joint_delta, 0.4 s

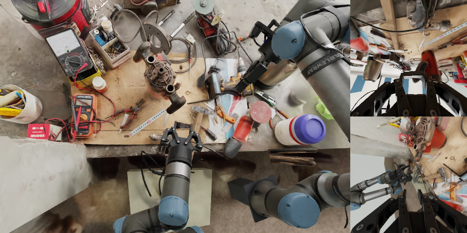R joints -83 -105 -84 -118 137 -46, 455 -158 317, -47 68 -56, 33 -46 -83, 36. L joints -90 -84 -158 25 65 191, 396 29 190, 73 -40 -55, 44 89 -7, 53. Camera 337 185 908, 13 -19 -97, -28 -95 14

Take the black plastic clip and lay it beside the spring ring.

L447436587566388517460
